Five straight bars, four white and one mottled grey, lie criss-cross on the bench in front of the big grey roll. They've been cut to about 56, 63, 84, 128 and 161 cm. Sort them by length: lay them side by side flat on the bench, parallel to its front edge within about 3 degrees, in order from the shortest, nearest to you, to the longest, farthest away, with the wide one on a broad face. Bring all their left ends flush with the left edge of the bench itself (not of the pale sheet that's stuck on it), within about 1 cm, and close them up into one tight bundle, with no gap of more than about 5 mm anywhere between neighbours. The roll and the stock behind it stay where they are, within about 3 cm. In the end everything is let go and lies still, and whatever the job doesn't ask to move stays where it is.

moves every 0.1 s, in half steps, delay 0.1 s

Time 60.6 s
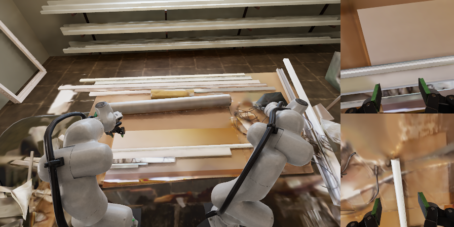C550 R685749406499600500505500400070e604639329 L396748404500600499600500503070e420625303

hold
hold
hold
hold
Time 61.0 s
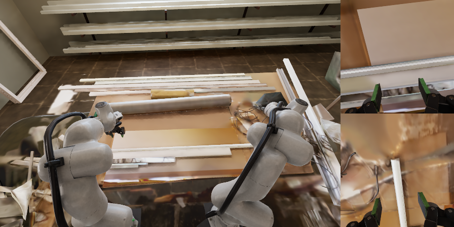C550 R685749406499600500505500400070e604639329 L396748404500600499600500503070e420625303

hold
hold
hold
hold
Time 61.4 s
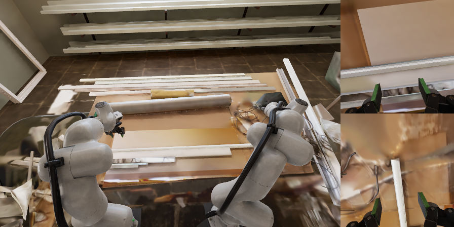C550 R685749406499600500505500400070e604639329 L396748404500600499600500503070e420625303

done
